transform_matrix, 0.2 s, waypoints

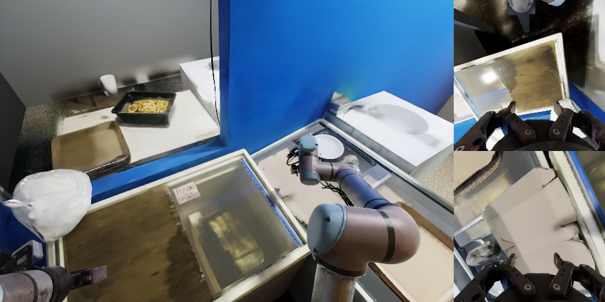R 743 -537 389, 22 -33 -92, 21 94 -28, 87. L 372 353 665, 45 -2 -89, 3 100 0, 87. Camera 105 52 1262, 71 -18 -68, -25 -97 0
right matrix: -0.952 0.211 0.222 0.743 0.132 0.936 -0.325 -0.537 -0.276 -0.280 -0.919 0.389; gripper: 0.087
left matrix: -0.893 0.030 0.448 0.372 0.025 1.000 -0.017 0.353 -0.449 -0.004 -0.894 0.665; gripper: 0.087

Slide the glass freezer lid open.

right matrix: -0.960 -0.158 0.232 0.730 -0.225 0.927 -0.299 -0.450 -0.168 -0.340 -0.925 0.363
